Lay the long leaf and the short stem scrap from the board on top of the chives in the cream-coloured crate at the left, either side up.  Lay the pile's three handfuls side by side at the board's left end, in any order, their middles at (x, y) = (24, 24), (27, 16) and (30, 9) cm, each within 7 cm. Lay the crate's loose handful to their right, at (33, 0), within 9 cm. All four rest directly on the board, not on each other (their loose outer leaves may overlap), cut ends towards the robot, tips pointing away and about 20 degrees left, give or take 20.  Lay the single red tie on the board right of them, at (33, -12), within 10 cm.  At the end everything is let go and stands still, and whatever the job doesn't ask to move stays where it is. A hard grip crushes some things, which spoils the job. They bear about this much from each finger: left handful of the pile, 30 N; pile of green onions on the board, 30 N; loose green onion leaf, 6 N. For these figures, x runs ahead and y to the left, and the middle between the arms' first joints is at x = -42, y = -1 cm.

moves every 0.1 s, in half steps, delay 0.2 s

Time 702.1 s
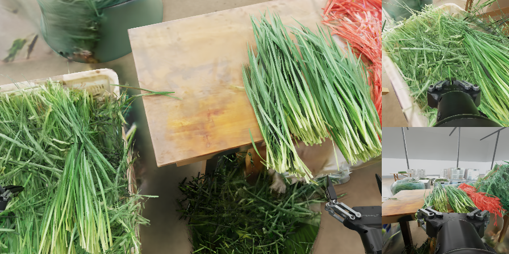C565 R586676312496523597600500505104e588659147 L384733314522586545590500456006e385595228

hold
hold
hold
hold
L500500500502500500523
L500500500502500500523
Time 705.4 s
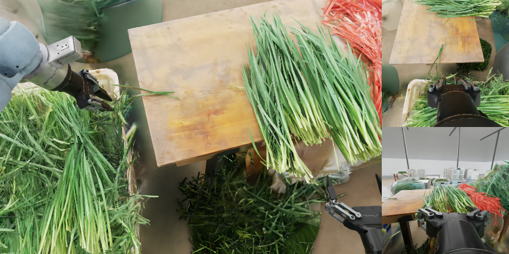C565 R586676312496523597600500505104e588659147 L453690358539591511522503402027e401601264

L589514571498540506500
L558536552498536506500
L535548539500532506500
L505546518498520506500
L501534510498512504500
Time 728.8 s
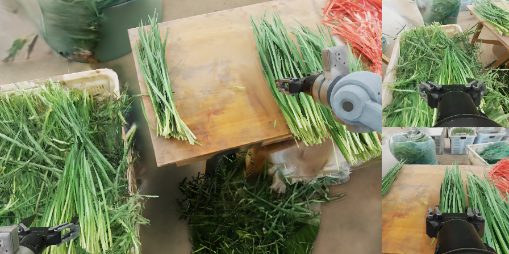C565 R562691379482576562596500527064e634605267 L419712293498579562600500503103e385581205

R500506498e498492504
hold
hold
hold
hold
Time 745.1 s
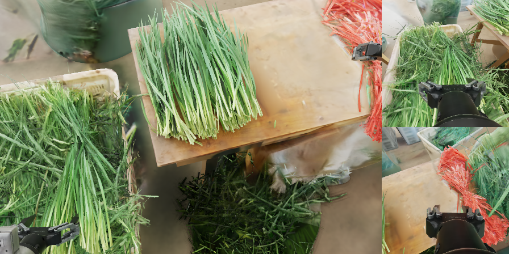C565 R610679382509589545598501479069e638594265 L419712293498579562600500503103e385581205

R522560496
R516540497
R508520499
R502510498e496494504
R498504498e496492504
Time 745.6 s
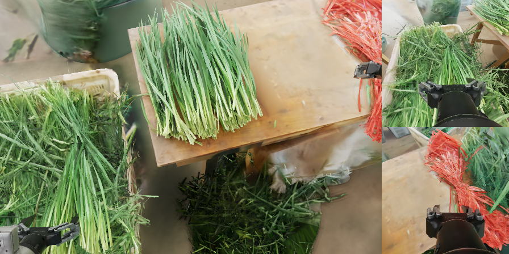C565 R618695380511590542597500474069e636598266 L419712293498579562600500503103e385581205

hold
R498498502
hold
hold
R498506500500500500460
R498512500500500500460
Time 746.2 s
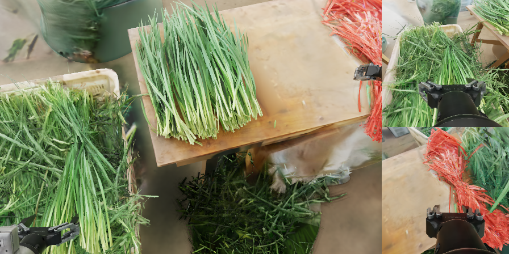C565 R618696380511590541596500474069e636598267 L419712293498579562600500503103e385581205

R496512500500500500468
R498516496498500500487e491488509
R500520496e489484509
R504512500
R502510500
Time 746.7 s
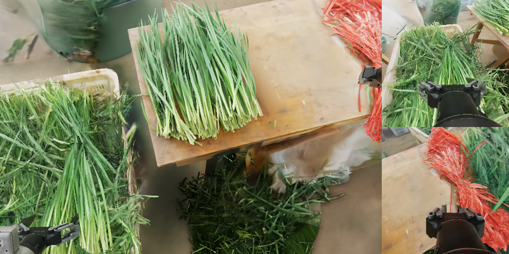C565 R617698380511591541597500474028e635597268 L419712293498579562600500503103e385581205

R498512500
R498514498
R500520496e491490509
R500520496e489488509
R502510500
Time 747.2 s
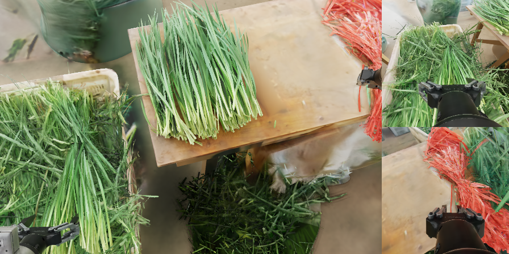C565 R617701380511590541596500474028e634596269 L419712293498579562600500503103e385581205

R504506502
R502510502
R502514500
R500520498e489494509
R502520496e489492509
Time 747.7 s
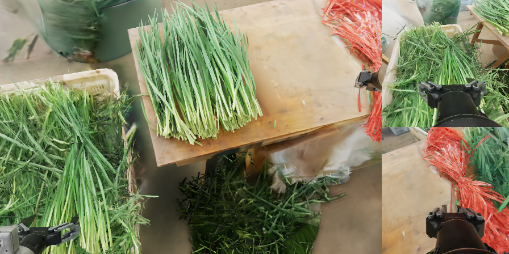C565 R617703380511590541597500474028e632595270 L419712293498579562600500503103e385581205

R500500500
R500500500500500500500
hold
hold
R500502500
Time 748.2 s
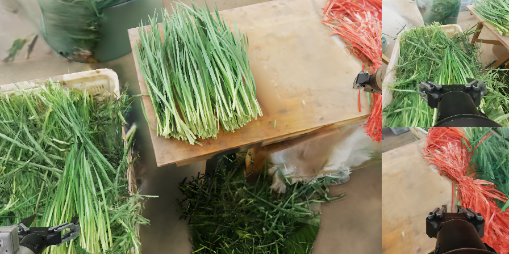C565 R617704380511590541596501474028e631594271 L419712293498579562600500503103e385581205

R500504500
R500504500
R502504498
R500504498
R500504498
R500504498
R500504498
R500504498
R500504498
hold
R500504500500500500472
R500504500500500500472
R498504498500500500482
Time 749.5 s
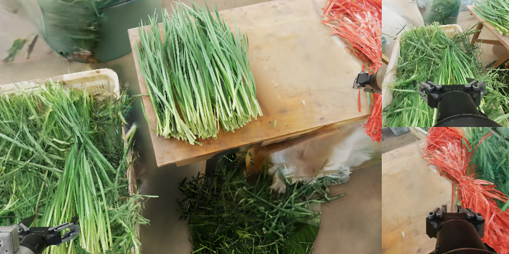C565 R617705380511590542596501473023e631594271 L419712293498579562600500503103e385581205

hold
hold
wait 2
R494486502498498500496
R490470503
R462446519500488500496
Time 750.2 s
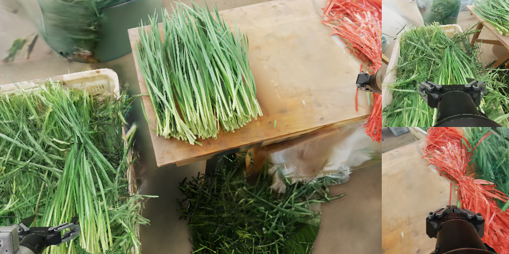C565 R617705380511590542596501473004e631594271 L419712293498579562600500503103e385581205

R439426536504480500496
R402442553504470500496
R384468558502466498496
R386490556502468498496
R404502551502472498496
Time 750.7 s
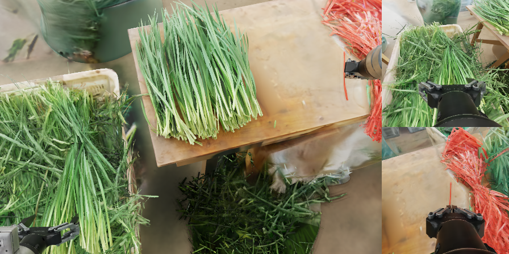C565 R601696385503591542600501491004e626590275 L419712293498579562600500503103e385581205

R445526534500482498496e437510534
R470542524502490500496e448516524
R499540516
R503528510
R501508510
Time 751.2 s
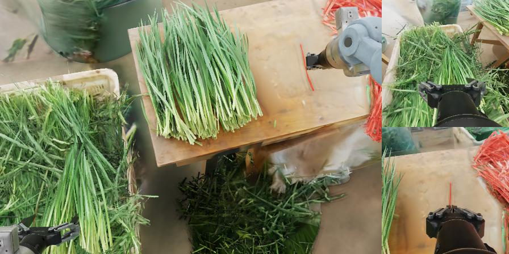C565 R581701394495591542600501510004e611593284 L419712293498579562600500503103e385581205

R505498508
R505494508
R506494506
R504494506
R504494506
R504494504
R502496504
R502496502
R502496502
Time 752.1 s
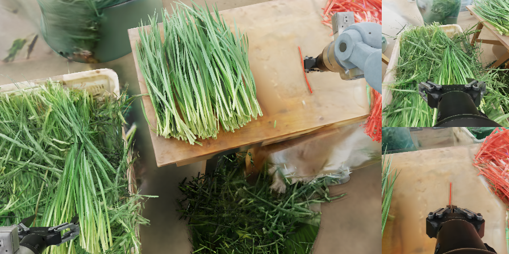C565 R581704394496590543600500510004e609595284 L419712293498579562600500503103e385581205

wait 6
R498500502500498500524
R498500502500498500524
R502500500498500498519
R500502498498500498506
hold
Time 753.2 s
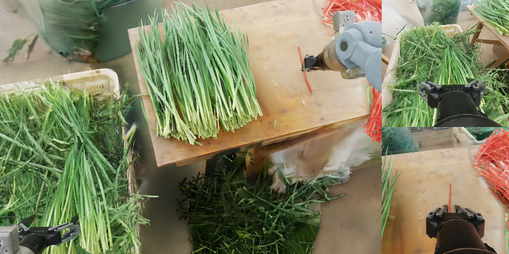C565 R581704395495590543599500510024e609595284 L419712293498579562600500503103e385581205

hold
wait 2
R502488496 L500514506
R505476492502500500500 L501528514
R509444481504502500500 L500556530500502502500
R508422471504504502500 L497576542
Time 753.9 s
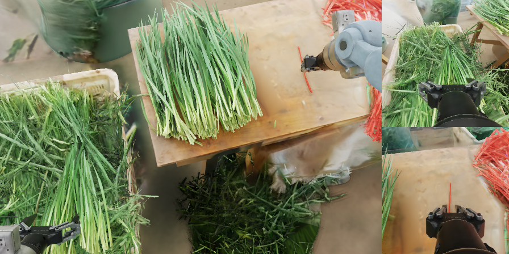C565 R582703394496590543599499510027e610593284 L420714294498579562600500503103e385583208

R509402459508504503500e561416460 L495578542
R512398447510504501500e566412449 L492572533
R526418420512508499500 L493554520
R527440402516512501500 L493536512
R528472386516512501500 L494518504
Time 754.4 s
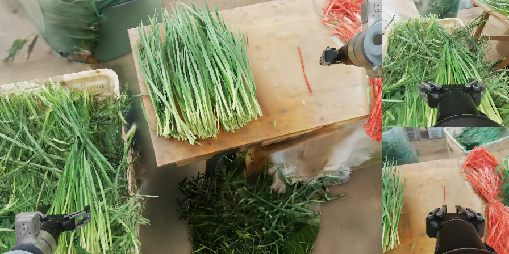C565 R588682386499587550600499504027e624578274 L420730304499578562600500502103e384594225

R524488387516510501500 L498508500
R519498403514508501500 L498502496
R514498421512508501500e555522436
R506498448508504503500e535522456
R499504464504502502500
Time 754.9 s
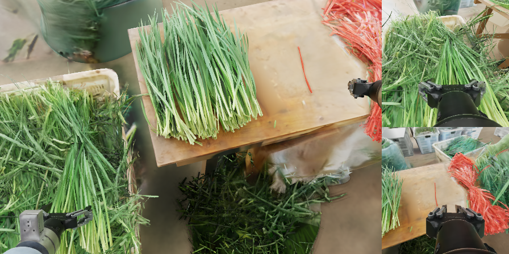C565 R598674363506578562600499491027e644573255 L420733305498578562600500502103e385596229

R497504482
R497504492
hold
hold
hold
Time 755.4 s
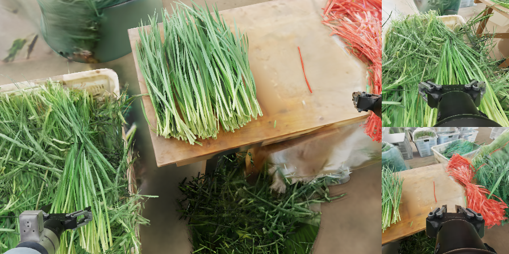C565 R599674357507576564599500490027e648575249 L420733305498579562600501502103e385596228

L500500500500500500460
L500500502500500500460
L500500502500500500460
L500500504500500500460
L500500504500500500460
L500500504500500500460
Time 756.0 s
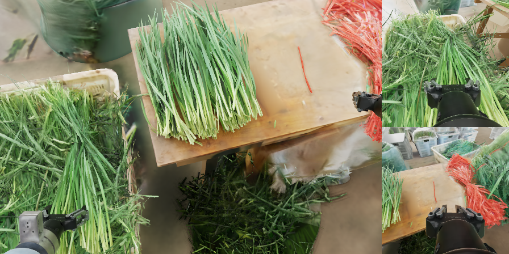C565 R599674357507576564599500490027e648575249 L419733304498579562600500503083e385596228

L500500504500500500460
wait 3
L502484504
L504470504
L507430509
L511402511
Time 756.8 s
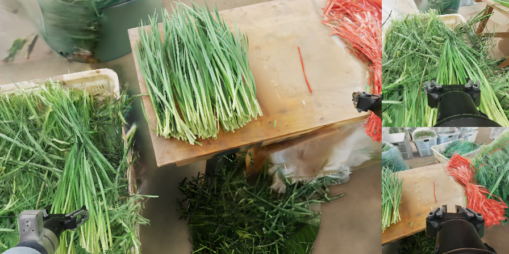C565 R599674357507576564599500490027e648575249 L419732304498579561600501503083e384595226

L517374517
L525366518
L538364529
L549368538
L572384551506500498490e500496498
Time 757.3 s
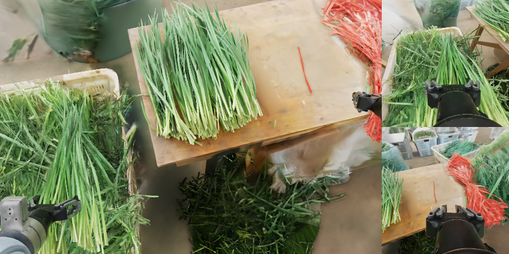C565 R599674357507576564599500490027e648575249 L421708306497580560600501503083e384586210

L584400560506498498490e495514538
L604424564
L607434570502500500490
L609440576
L611440576504500498490
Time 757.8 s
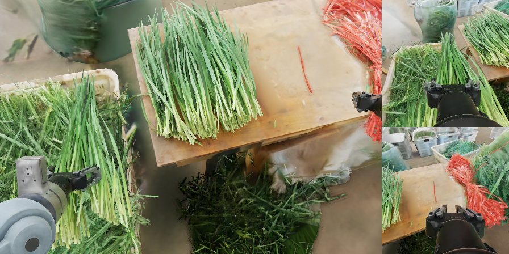C565 R599674357507576564599500490027e648575249 L439685318496580560600501506083e384588214

L605448578
L604454580
L604464580504498500490
L604470580e572546634
L608480580502496500490e583544624
